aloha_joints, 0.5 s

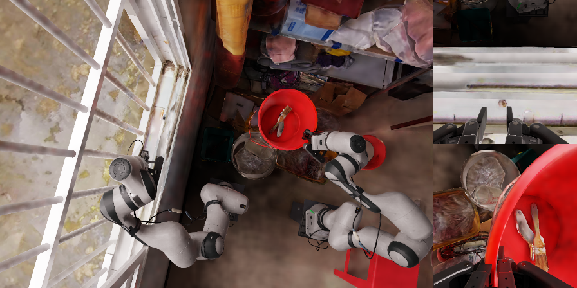R joints 77 -32 -37 -131 -12 121 -108, 393 -13 836, 12 30 -94, 42 85 33, 5. L joints -7 -48 40 -96 35 63 131, 84 692 1018, 3 5 -100, -100 1 -3, 29. Camera 138 382 2176, 9 3 -100, 22 -98 -1
[-0.125, -0.846, 0.692, -1.673, 0.614, 1.096, 2.283, 0.33, 1.348, -0.558, -0.641, -2.278, -0.210, 2.118, -1.881, 0.06]

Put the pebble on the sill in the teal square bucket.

[-0.113, -0.851, 0.690, -1.695, 0.656, 1.114, 2.291, 0.33, 1.348, -0.558, -0.641, -2.278, -0.210, 2.118, -1.881, 0.00]
